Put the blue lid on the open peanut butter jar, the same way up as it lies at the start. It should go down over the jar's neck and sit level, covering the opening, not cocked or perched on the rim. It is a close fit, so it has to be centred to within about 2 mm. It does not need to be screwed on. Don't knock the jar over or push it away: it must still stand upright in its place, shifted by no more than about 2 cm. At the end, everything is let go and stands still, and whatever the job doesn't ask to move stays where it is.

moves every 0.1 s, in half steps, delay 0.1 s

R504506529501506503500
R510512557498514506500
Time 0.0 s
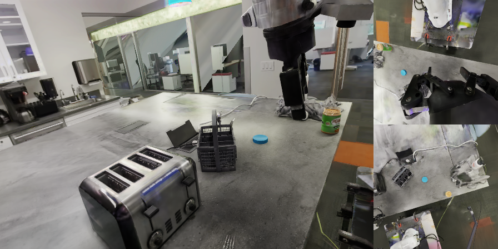C521 R553535350527595513453525415088e649449312

R514518584500518507500
R519526602500518507500
R520530607500516507500
R517524576501508506500
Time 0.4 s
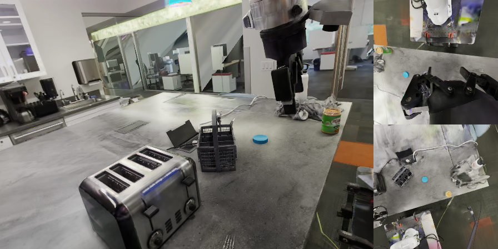C521 R554537361525596510445523420088e649449313

R517524576501506506500
R515524578501506506500
R519526590501508506500
R518524577501506506500
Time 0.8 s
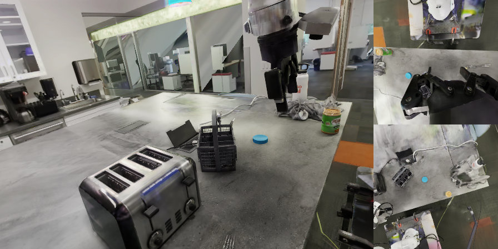C521 R556540372523597508440521423088e646448315

R519526583499506504500
R518526584501508506500
R520528593501508506500
R517524579499506504500
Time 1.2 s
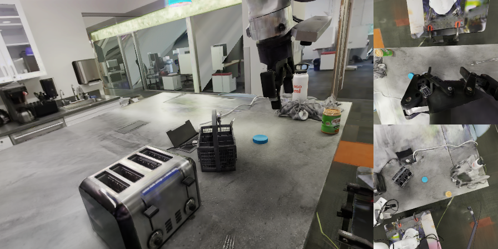C521 R558543384520598507435519427088e644447317

R516526580499506504500
R515524585499508504500
R514526594501508506500
R513520581501506503500
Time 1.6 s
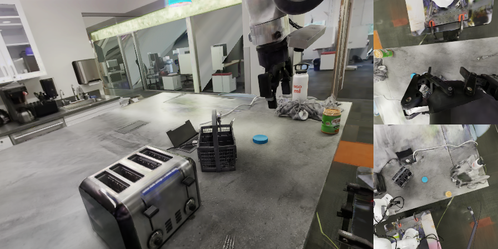C521 R560546393518598505431517430088e641447320

R512522583501506503500
R512524587501508503500
R512526597501508506500
R512524583499506504500
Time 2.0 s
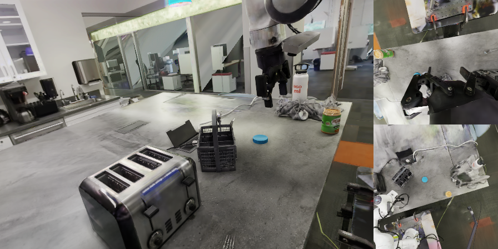C521 R562549404516599504427515434088e637446325

R513526585499506504500
R512528587501508503500
R513530595501508506500
R512524580501506503500
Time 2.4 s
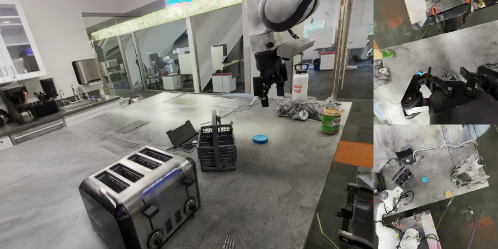C521 R564553418514599503422513439088e632446332

R514528584501506503500
R513530585499508504500
R512534594501510506500
R510528579499508504500
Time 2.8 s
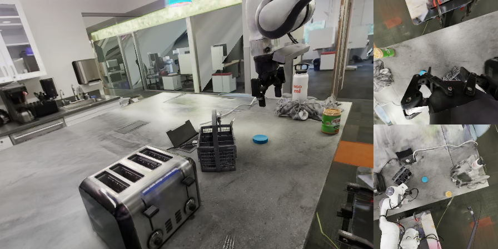C521 R566557429512599503418511443088e628447339

R510532579498508506500
R508534582498508506500
R508538589499510509500
R508532575497508508500
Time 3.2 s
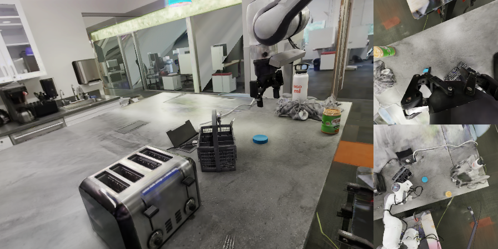C521 R569562440510599502415510448088e624449347

R507538577497508508500
R507540579497508508500
R506544588499510509500
R506538574498508506500
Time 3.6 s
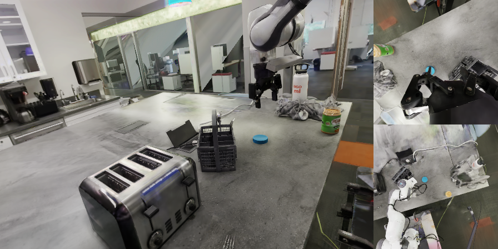C521 R570567451508600501412507453088e620452355

R507542577498508506500
R505546578498508506500
R505550585499510509500
R507544572500508507500
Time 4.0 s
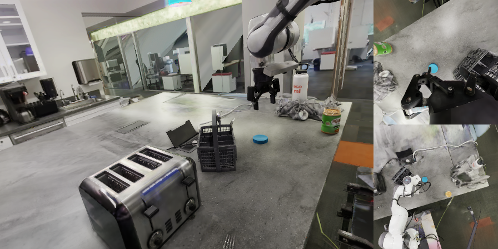C521 R572573461505600500409505458088e617457363

R509550573500508507500
R507554572500508507500
R505560578499510509500
R506552567500508507500
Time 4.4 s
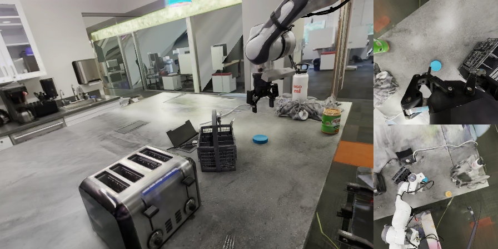C521 R573580471503600500407503463088e614462371

R507560565499504504500
R506566564
R504574565
R502562554
